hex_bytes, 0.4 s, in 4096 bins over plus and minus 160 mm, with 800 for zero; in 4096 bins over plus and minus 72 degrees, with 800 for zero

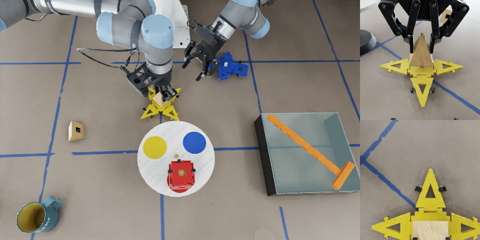R -33 727 426, 1 100 0, -68 1 73, 37. L 75 731 529, -53 71 -47, -67 0 74, 74. Camera 819, 4 91 41, 100 -5 0

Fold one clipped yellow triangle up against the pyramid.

8018018C2800800800FFB800800800800800800EAA
